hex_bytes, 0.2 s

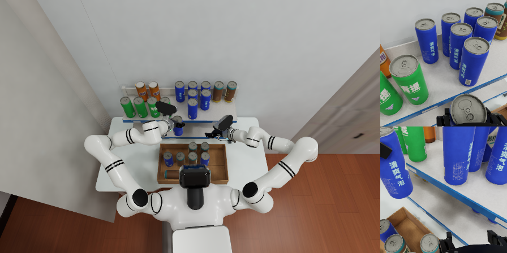R 122 1008 573, -48 71 51, 73 0 68, 62. L -70 900 565, 23 76 60, 93 1 -37, 56. Camera 1319, 0 86 51, 100 0 0

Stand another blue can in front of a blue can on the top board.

6D078F84787181F79E00194A7B77977EB7C483FBF5
